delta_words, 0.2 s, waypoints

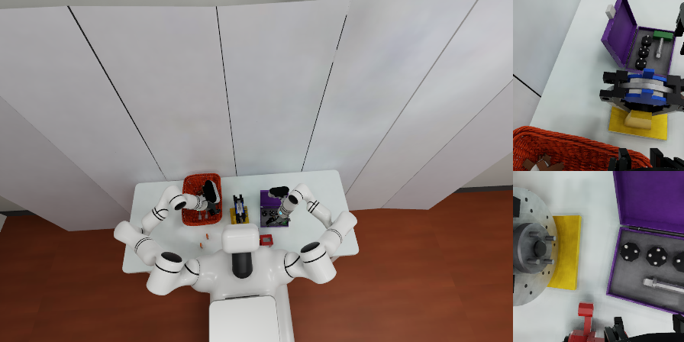R 92 1342 467, -25 97 -4, 93 25 27, 61. L -189 1221 507, 34 90 27, 33 16 -93, 30. Camera 1420, 0 87 50, 100 0 0

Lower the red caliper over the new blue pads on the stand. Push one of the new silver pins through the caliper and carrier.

R left 5 up 2 near 26 tipnear 8 cw 23 tipleft 3 open 1 L left 26 down 37 away 2 tipnear 5 ccw 22 tipright 1 close 1
